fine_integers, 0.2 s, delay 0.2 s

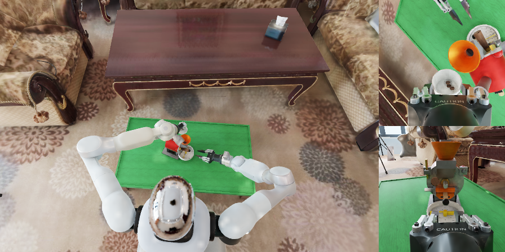R 490 -79 309, 31 89 -35, 94 -33 0, 35. L 571 36 491, 53 -22 -82, -54 67 -52, 60. Camera -85 -34 1651, 51 2 -86, 8 -100 2
48994,-7864,30932,-17504,-12451,-12131,3469,57093,3623,49106,-9769,24616,-5787,5973

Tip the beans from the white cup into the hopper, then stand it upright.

48995,-7871,30926,-17515,-12451,-12129,3408,55350,2846,48464,-7863,22277,-5349,1862
